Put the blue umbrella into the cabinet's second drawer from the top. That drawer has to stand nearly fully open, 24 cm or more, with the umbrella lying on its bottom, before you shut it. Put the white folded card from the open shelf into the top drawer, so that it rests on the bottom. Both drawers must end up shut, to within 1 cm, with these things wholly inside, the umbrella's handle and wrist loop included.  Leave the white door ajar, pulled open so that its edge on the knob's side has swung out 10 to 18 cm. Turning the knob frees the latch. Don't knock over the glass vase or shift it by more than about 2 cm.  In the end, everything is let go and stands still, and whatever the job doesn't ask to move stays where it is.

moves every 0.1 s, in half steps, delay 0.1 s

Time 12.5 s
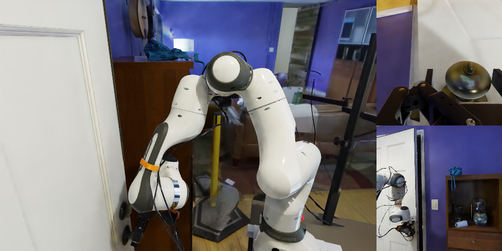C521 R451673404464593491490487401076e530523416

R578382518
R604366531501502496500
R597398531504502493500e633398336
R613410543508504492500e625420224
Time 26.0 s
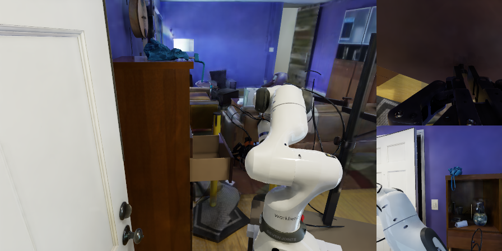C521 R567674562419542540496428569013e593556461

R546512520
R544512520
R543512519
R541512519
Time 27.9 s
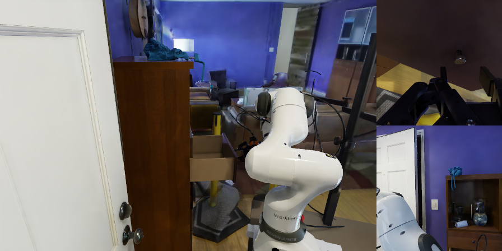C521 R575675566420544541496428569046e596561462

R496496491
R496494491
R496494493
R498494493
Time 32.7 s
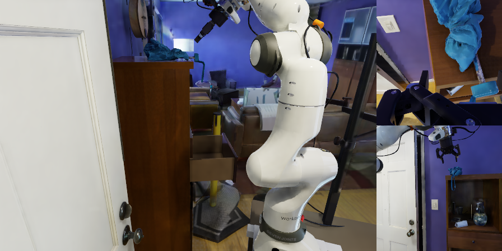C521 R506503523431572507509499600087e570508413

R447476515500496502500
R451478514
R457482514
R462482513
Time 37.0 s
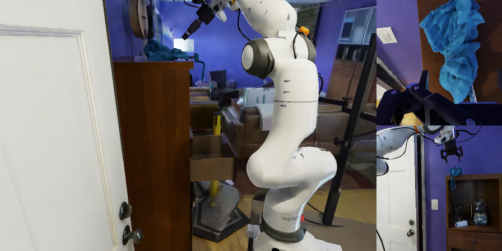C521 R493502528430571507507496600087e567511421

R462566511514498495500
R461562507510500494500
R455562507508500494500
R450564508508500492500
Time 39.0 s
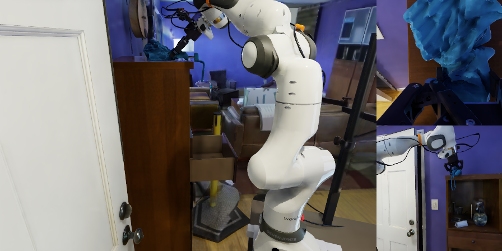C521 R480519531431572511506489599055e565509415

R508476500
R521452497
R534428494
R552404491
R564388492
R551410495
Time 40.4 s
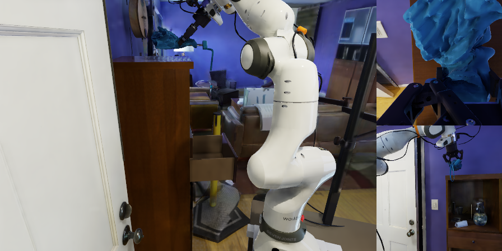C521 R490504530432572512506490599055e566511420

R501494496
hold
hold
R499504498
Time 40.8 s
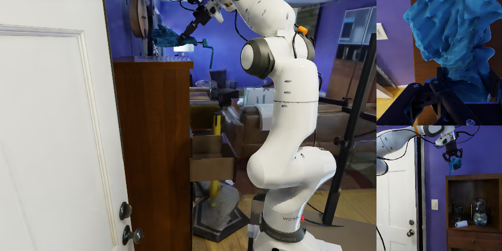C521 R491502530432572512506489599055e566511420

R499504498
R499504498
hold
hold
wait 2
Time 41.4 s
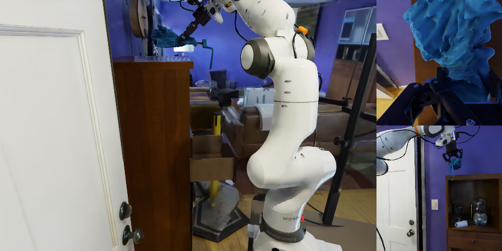C521 R490503530431572511506490599055e566511420

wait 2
R527498507500506500490
R550500513500512500490
R577502520500518500490
R593504524500522500490
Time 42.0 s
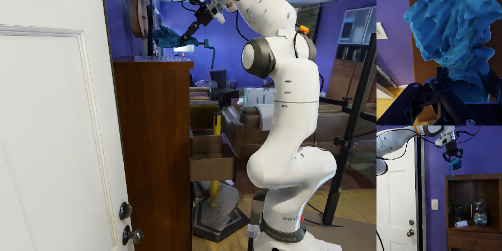C521 R495503531432572514510490599055e567510419

R599504524500524500490
R572504517500518500490
R569504514500518500490
R572504517500520500490
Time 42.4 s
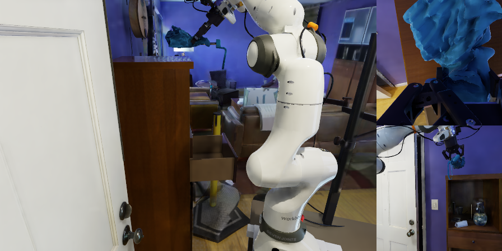C521 R507503534434572520519491598055e570509415

R583506521500524500490
R568504517500520500490
R572508518498520500490
R573512521498522500490
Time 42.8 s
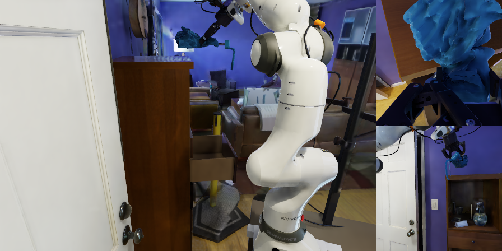C521 R519504537436572526528491595055e572507412

R576514524498524500490
R582526527497528497490
R584536528497530497490
R569536522497526497490
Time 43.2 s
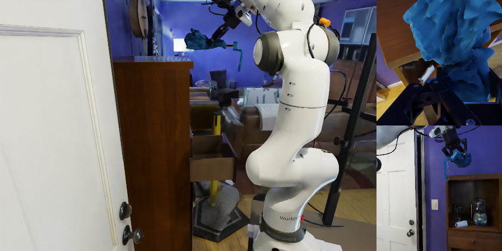C521 R531507541439572532539492592055e573507409

R563550520497526495490
R559560521497528495490
R547554516497524495490
R540566514495524495490
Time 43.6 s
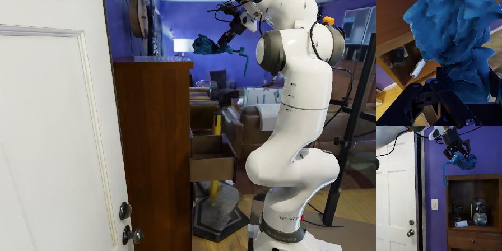C521 R538513544442572537548493588055e574506406

R535574515495524495490
R529570514497522495490
R521578514497520495490
R513584514498518493490
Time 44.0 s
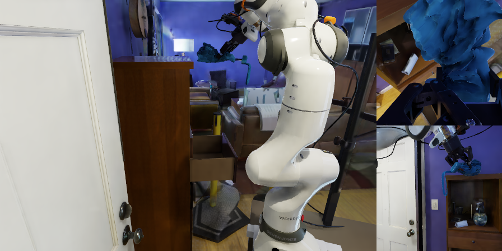C521 R543524548446573542556495583055e574505403

R505588512498518493490
R499592512496518493490
R497594512496518493490
R497592512497518495490
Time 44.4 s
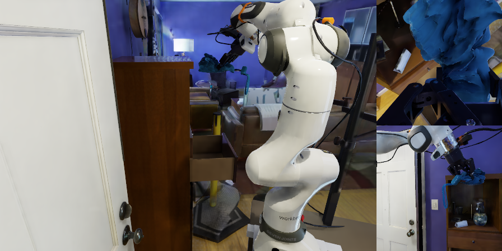C521 R544538550449574544562496578055e573505402

R496564507499514496490
R496564507499514496490
R493564511499514496490
R491576512499514496490
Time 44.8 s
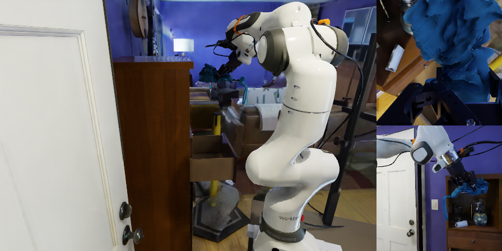C521 R544550552453575547567496574055e573505402

R491558510499512496490
R488562513499510496490
R489566518499510498490
R488578524499512498490
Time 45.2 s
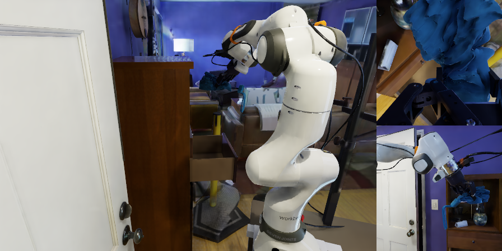C521 R544563553457576548572496569055e572505403

R486560521499510498490
R483564525500508500490
R481566524500508500490
R481576526500508500490
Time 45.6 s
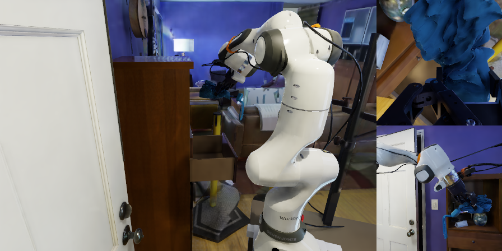C521 R544573554460577549575497566055e572506405

R482558522
R481562524500504500490
R481566526502504500490
R481576526502504499490
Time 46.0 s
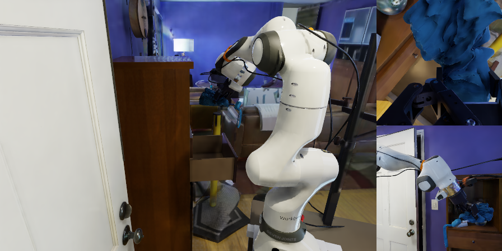C521 R543586556462578550578499562055e571507410

R481558524
R479564524503500497490
R477566525
R477578525502498499490
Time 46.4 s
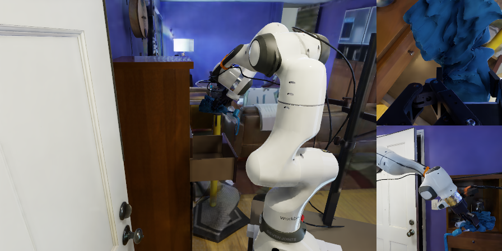C521 R543597557464579550581499559055e570509415

R479560524
R479564526e477522548
R478568527503496497490e476524552
R476576529505496497490
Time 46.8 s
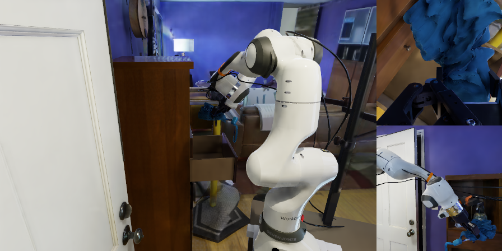C521 R542608557464579549581501558055e569511420

R478558527505496495490
R482564530503494495490
R481566532503494497490
R476574535505494497490
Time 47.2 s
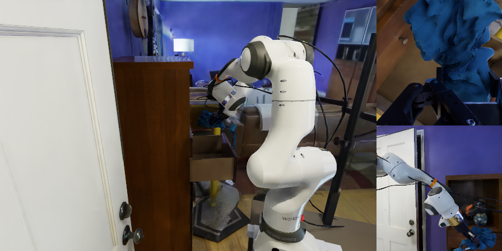C521 R541619557465580549582501558055e567514426

R476556535505494497490
R474564537505494497490
R476568537505494497490
R475578539504494499490
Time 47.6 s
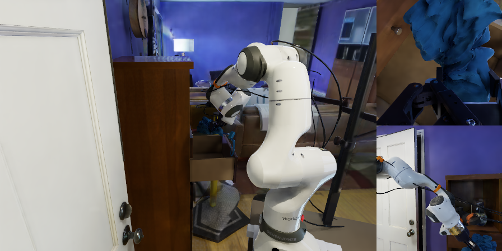C521 R540630558465580548582501557055e566518432

R480560538504494499490
R480566538506492500490
R479570540506492500490
R475580539506492500490e492560564
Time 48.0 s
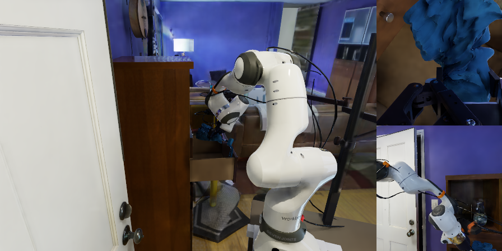C521 R539643559465581547582502557055e565523440

R478560538505492497490e488550553
R475564539507488498490
R471570540507484498490
R469574540507482498490
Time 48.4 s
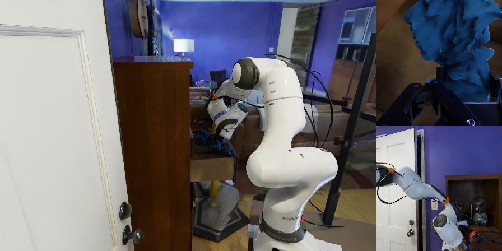C521 R538654560464581546580502560055e565530446

R467584541506476500490
R464590542506470500490
R465578540506470501490
R458572543506464501490
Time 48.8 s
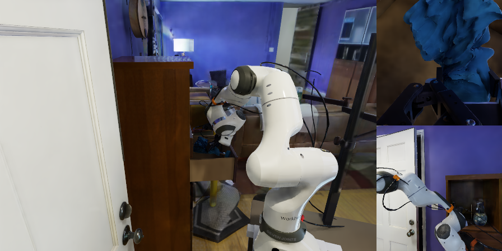C521 R536665561461582543575502566055e566536452

R452562543508462502490
R450554541506462501490
R458542535506468501490
R461536531504470501490
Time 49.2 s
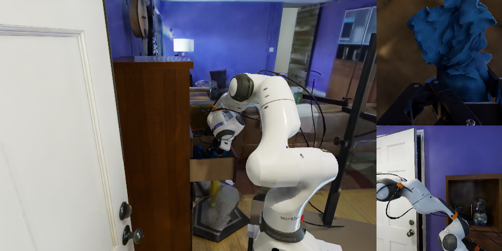C521 R531674563455581538566502575054e566544457

R463530530504472499490
R466526526504472499490
R469526525504474499490
R472524522504476499490
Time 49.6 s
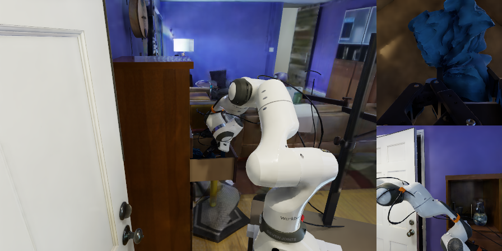C521 R527678566450580534559502581054e566549460

R474524520502478499490
R475526518503478497490
R473530516503476497490
R476528512503480497490
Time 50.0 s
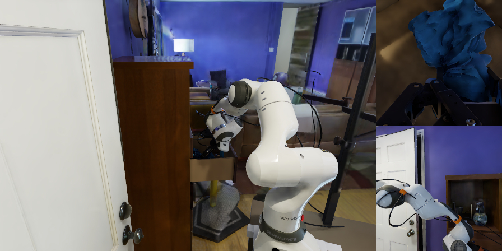C521 R525678567448579532554502584054e566551461

R479528511501482496490
R483526508501486496490
R484526504501486496490
R487524503501486494490
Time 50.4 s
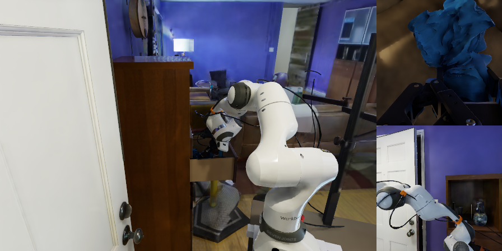C521 R525679568447579531553502585054e566553462

R487524501501486494490
R488522499499490496490
R491522496499492496490
R493520494
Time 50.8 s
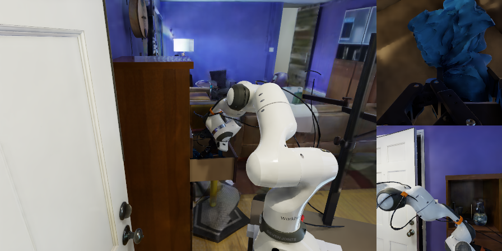C521 R524679570447579530549500587054e565554462

R496518493
R496516491
R496516491
R496516491
R496516491
R496516491498498500526
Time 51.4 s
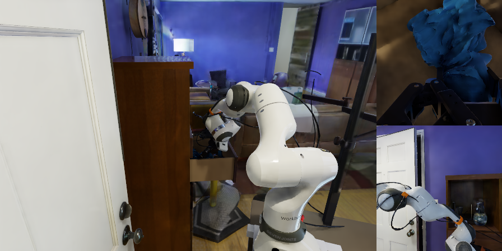C521 R523680570447580529548499588054e565555462

R496514491498498500526
R496514491498498500526
R497510495498500500518
R498498500500500500509
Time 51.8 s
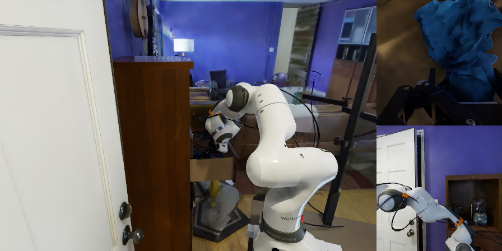C521 R523683568447580528547501588079e565556463

R500488506
R500486506
R501488504
R502492500
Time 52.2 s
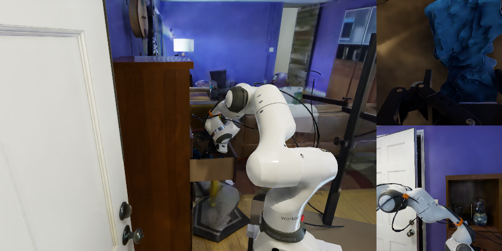C521 R523683569447580528547500588080e565556463

R502494499
R503494497
R503496497
R508474494
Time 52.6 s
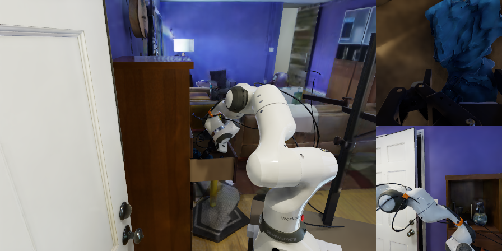C521 R523682569447580529547500588080e565555463

R513452489
R523414483
R529384475
R546370464
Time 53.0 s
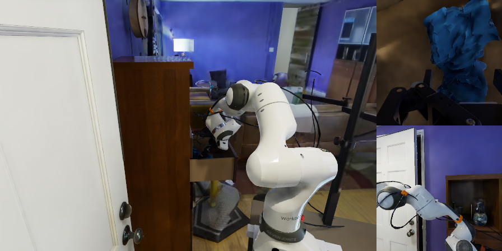C521 R525673570447580530547498588080e565550460

R560366453
R574374445494502500500
R584382439492502500500
R589390436492502498500
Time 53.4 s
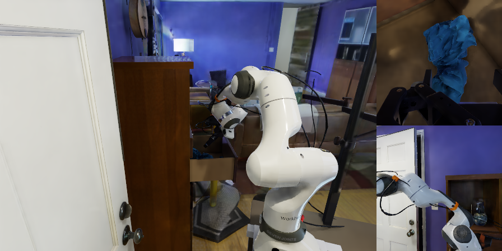C521 R534654567447580530546498589080e568536452

R588392438492502498500
R584392439494502499500
R581392440494504500500
R556424452496504501500
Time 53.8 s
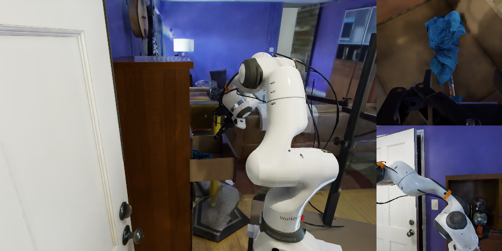C521 R548637561448581529546498589080e572525442

R530456464
R506488475
R496506484
R494510490
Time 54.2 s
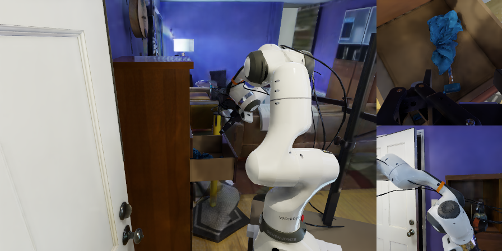C521 R552631557448581529547499588080e574520437

R495504497
R495500503
R497496505
R500496506
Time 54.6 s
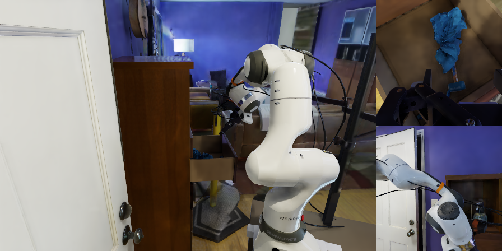C521 R552632556448581527547501588080e574520437

R502496507
R502496507
R502496507
R503498505
R503498505
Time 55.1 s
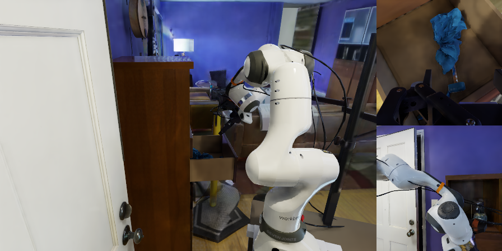C521 R551632557448581528548500588080e574520436

hold
hold
hold
hold
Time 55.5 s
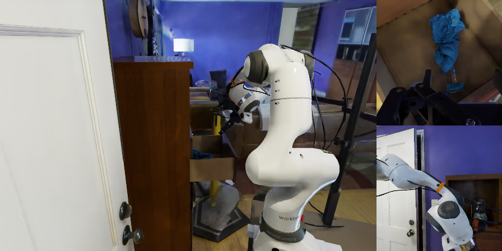C521 R552632557448581528548500588080e574520436

hold
R508504500506494500466
R516504500514488502466
R533506500526478503469
R544508499536472503479
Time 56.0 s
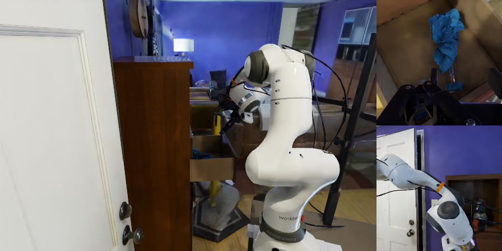C521 R553631557448580530544496590057e575520436

R550510496544468505488
R549512494546466506500
R547512494547464508500
R543510494547462508500
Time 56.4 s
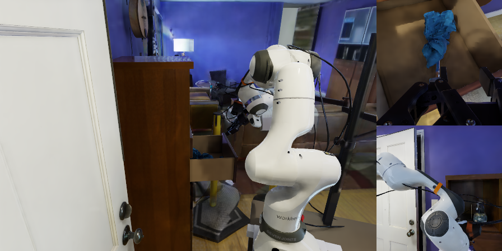C521 R561632557443573536533480592045e580520436

R542508496547462508500
R542508498550462507500
R541506502550464507500
R542506507552464507500
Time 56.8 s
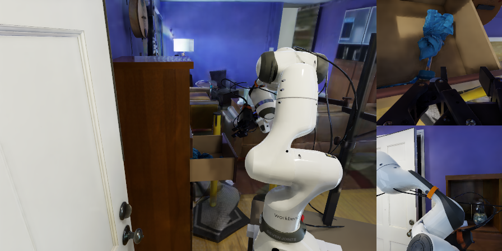C521 R569633556434564540516461591045e586522437

R543506511549464509500
R542510515549466509500
R537528518546470508500
R528544518543474509500
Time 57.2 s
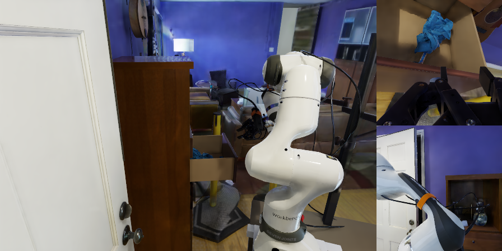C521 R577634554426554540502443582045e592526440

R514568518533480507500
R503586519527486507500
R497580520519490505500
R493584519515494506500
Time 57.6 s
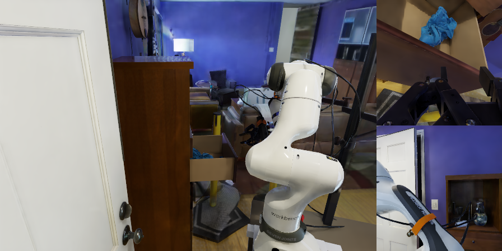C521 R580643554421548539495433574045e598533445

R491586518513498505500
R491590518511500505500e506570547
R496572517509500504500e503556538
R485568517510500502500
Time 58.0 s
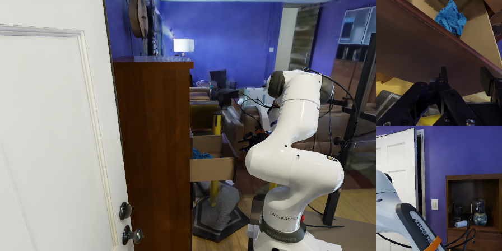C521 R578657554420545538496431572045e601541450

R476566514508500500500
R460548512508500500500
R448534511507500498500
R441522512507500496500
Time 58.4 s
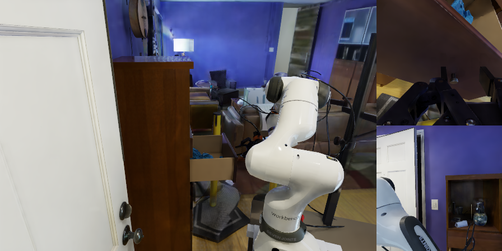C521 R575663554419544538497431572045e601546453

R438512509507502496500
R427510504507502496500
R414508496507502498500
R416506491
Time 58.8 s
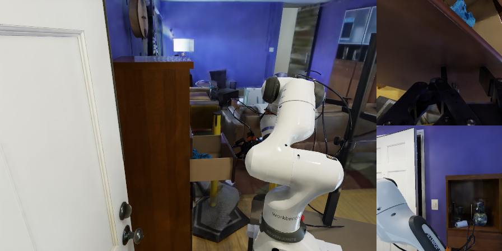C521 R566665556419544539496430571046e598546455

R404504488
R399502484
R401502485
R397500482
